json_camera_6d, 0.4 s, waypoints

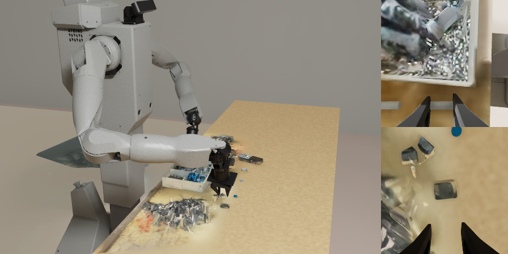R 129 257 1605, 10 79 61, 93 14 -33, 32. L -8 161 2070, -13 97 -20, -97 -7 25, 23. Camera 874, 0 -94 -34
{"right": {"position": [0.129, 0.257, 1.605], "rotation": [0.347, -0.599, 0.722, 0.932, 0.138, -0.334], "gripper": 0.032}, "left": {"position": [-0.008, 0.161, 2.070], "rotation": [-0.229, -0.223, -0.948, -0.965, -0.073, 0.251], "gripper": 0.023}}

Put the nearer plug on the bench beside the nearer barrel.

{"right": {"position": [0.128, 0.257, 1.605], "rotation": [0.348, -0.598, 0.722, 0.932, 0.139, -0.334], "gripper": 0.033}, "left": {"position": [-0.003, 0.118, 2.051], "rotation": [-0.224, -0.223, -0.949, -0.966, -0.082, 0.247], "gripper": 0.015}}
